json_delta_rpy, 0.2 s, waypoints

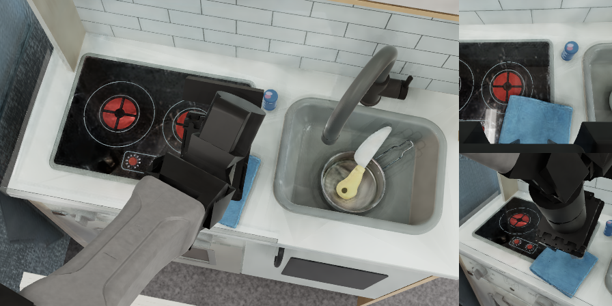R 324 -82 115, 54 3 -84, 0 -100 -4, 34. Camera 92 -148 905, 32 6 -95, 18 -98 0

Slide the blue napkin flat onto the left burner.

{"arm": {"position": {"x": 2.3, "y": 5.4, "z": 5.4}, "rotation": {"roll": -1.8, "pitch": -1.9, "yaw": -0.5}}}
